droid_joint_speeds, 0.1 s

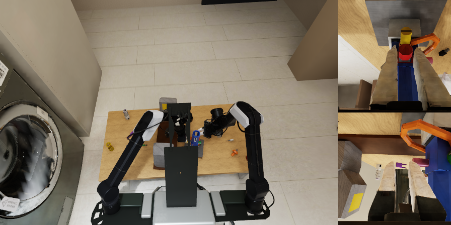R joints 16 111 -57 -12 27 115, 366 -135 375, 15 60 -79, -99 15 -7, 16. L joints -47 136 -116 39 2 -118, 324 -45 375, -7 -28 -96, 98 -21 -1, 21. Camera -189 39 1439, 56 1 -83, -3 -100 -3

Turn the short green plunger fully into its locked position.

[0.00, -0.39, 0.00, 0.03, 0.00, 0.01, 0.84, 0.00, 0.00, 0.00, 0.00, 0.00, 0.00, 0.80]
